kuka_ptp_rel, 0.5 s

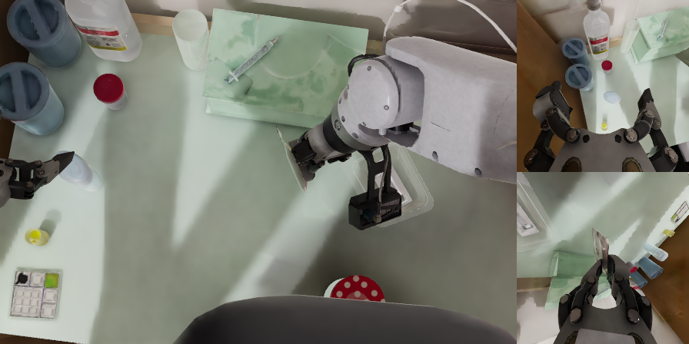R joints 27 -78 -49 -85 -118 -5 -43, 380 -12 159, -19 34 -92, -44 81 39, 8. L joints 108 -80 -123 -132 52 -31 -60, 359 354 234, 79 -20 -58, -26 -96 -3, 121. Camera 189 31 1040, 19 2 -98, 12 -99 0

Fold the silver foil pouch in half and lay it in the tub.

R: PTP_REL {A1 0.80, A2 0.29, A3 1.84, A4 0.18, A5 6.82, A6 -15.02, A7 4.04}
R: GRIP(0.0)
